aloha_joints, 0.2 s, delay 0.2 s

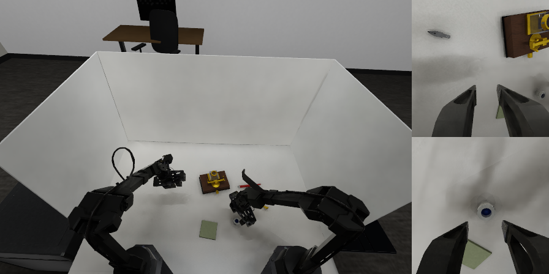R joints 41 6 45 -2 39 107, 211 -113 75, 0 0 -100, -89 -45 0, 48. L joints -8 1 38 -28 41 10, 332 178 144, 18 -34 -92, 0 -94 35, 27. Camera -114 69 943, 70 -3 -72, -1 -100 3
[-0.145, 0.011, 0.657, -0.496, 0.711, 0.174, 0.39, 0.708, 0.098, 0.793, -0.041, 0.674, 1.864, 0.70]

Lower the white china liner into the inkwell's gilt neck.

[-0.145, 0.011, 0.657, -0.496, 0.711, 0.174, 0.38, 0.705, 0.116, 0.809, -0.039, 0.636, 1.853, 0.72]
